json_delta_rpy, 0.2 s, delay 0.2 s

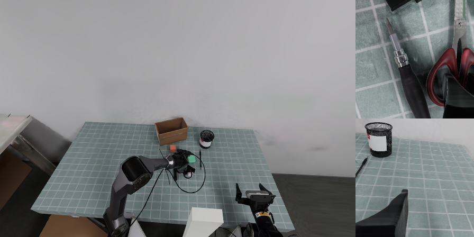R 178 -289 143, 95 0 -32, 4 -99 10, 100. L 299 23 13, 26 -8 -96, -22 -98 2, 16. Camera -129 48 896, 69 3 -72, 6 -100 3

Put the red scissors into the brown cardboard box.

{"left": {"position": {"x": 3.6, "y": 1.8, "z": 20.6}, "rotation": {"roll": -1.2, "pitch": -0.3, "yaw": 1.8}, "grip": 0.00}}
